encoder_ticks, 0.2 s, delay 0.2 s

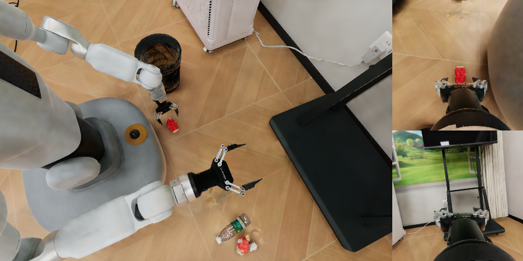R joints -91 77 39 116 21 -1 3, 502 -328 509, 100 -9 1, -9 -99 -11, 101. L joints 48 -63 22 -68 16 22 46, 360 87 57, 4 -37 -93, -99 -13 0, 97. Camera 309 -348 1049, 15 30 -94, 90 -44 0
1016,2929,2492,3371,2292,2032,2080,101,2591,1336,2301,1274,2225,2296,2570,97

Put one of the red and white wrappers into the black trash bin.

1016,2929,2492,3371,2292,2032,2080,101,2585,1298,2309,1340,2232,2269,2549,96
